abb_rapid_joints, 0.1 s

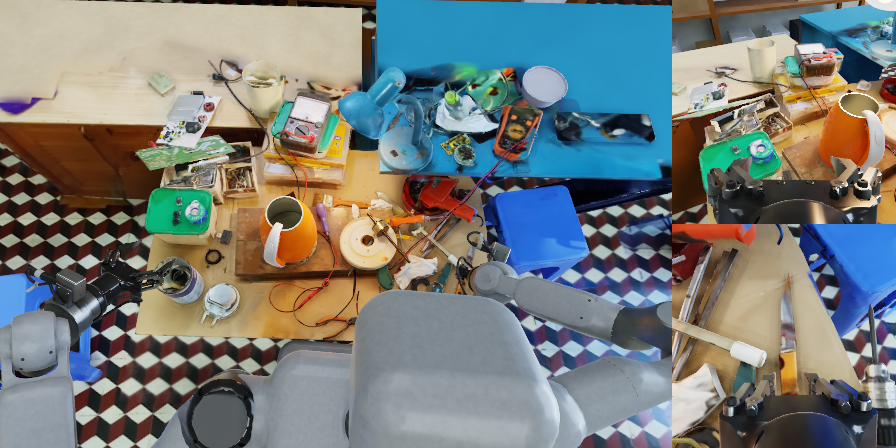R joints 21 24 -97 113 133 0 45, 390 -299 14, 32 -3 -95, -31 -95 -7, 29. L joints 137 -50 -110 -122 -55 31 48, 295 453 325, 75 -30 -60, -37 -93 0, 88. Camera 16 59 1258, 37 1 -93, 8 -100 2
T_ROB_R: MoveAbsJ [21.3,24.0,-97.1,113.0,132.6,0.2,45.4], vmax, fine, tool0;
T_ROB_R: g_MoveTo 29.3;
T_ROB_L: MoveAbsJ [136.9,-50.4,-109.6,-121.8,-55.0,30.8,48.1], vmax, fine, tool0;
T_ROB_L: g_MoveTo 87.8;

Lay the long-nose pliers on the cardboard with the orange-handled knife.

T_ROB_R: MoveAbsJ [21.3,23.9,-97.2,113.1,132.4,0.2,45.3], vmax, fine, tool0;
T_ROB_R: g_MoveTo 35.1;
